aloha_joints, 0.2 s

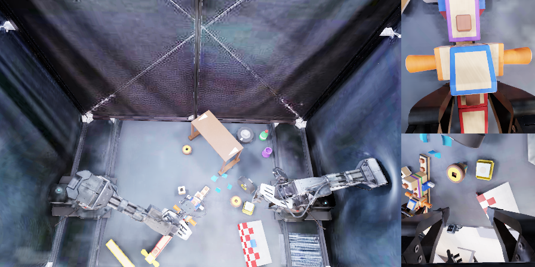R joints 12 -50 50 2 64 120, -50 -275 184, -11 41 -91, -33 -87 -35, 57. L joints -22 18 14 18 55 -84, -112 60 47, 20 -18 -96, -63 -78 1, 31. Camera -228 6 1245, 42 -3 -91, 1 -100 3
[-0.381, 0.307, 0.242, 0.317, 0.951, -1.467, 0.51, 0.203, -0.869, 0.873, 0.030, 1.124, 2.099, 0.94]

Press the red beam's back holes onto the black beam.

[-0.380, 0.309, 0.237, 0.316, 0.961, -1.468, 0.30, 0.203, -0.869, 0.873, 0.030, 1.124, 2.099, 0.95]
